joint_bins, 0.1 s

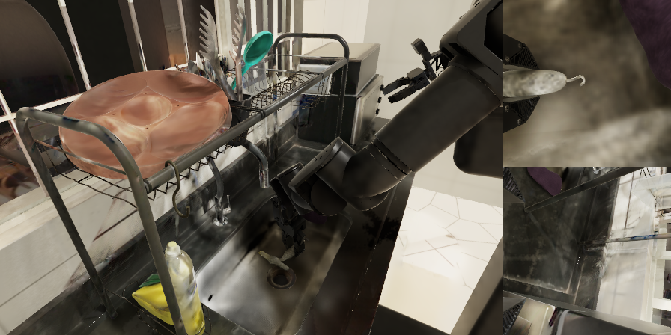R joints 34 -7 -59 -138 -5 41 75, 266 -439 291, 75 33 -57, 38 -93 -3, 103. L joints -42 22 -83 -61 -17 19 -49, 374 96 -96, -4 -14 -99, -94 34 -1, 32. Camera 80 769 666, 48 -72 -51, -84 -54 -4

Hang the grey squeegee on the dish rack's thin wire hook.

128 128 128 128 128 128 128 255 128 129 128 126 128 129 128 0
